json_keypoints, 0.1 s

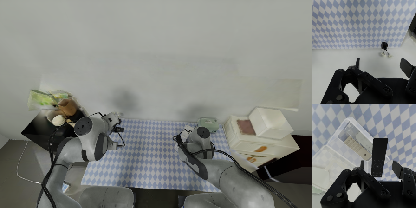R 371 -205 187, 23 4 -97, -22 97 -2, 65. L 350 300 396, 48 -1 -88, 2 100 0, 88. Camera -57 26 1104, 68 2 -74, 5 -100 2
{"right": {"points": [343.8, -209.6, 304.0, 380.3, -246.9, 187.8, 361.2, -163.6, 186.5]}, "left": {"points": [292.0, 300.5, 501.2, 351.1, 353.6, 396.5, 348.9, 246.0, 396.0]}}

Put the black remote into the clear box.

{"right": {"points": [350.1, -197.9, 291.1, 385.3, -234.1, 174.1, 366.0, -150.7, 173.8]}}
